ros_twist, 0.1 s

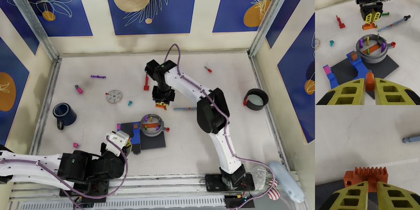R 354 -36 94, 1 3 -100, -21 -98 -3, 8. L 122 110 205, 76 -45 -48, -51 -86 0, 8. Camera -175 -7 977, 51 0 -86, -3 -100 -1

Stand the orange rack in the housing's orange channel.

right_twist: {linear: {x: -0.127, y: 0.104, z: 0.104}, angular: {x: 0.03, y: -0.01, z: 0.44}}
right_gripper: {position: 0.000}
left_twist: {linear: {x: 0.000, y: 0.000, z: 0.000}, angular: {x: 0.00, y: 0.00, z: 0.00}}
left_gripper: {position: 0.000}
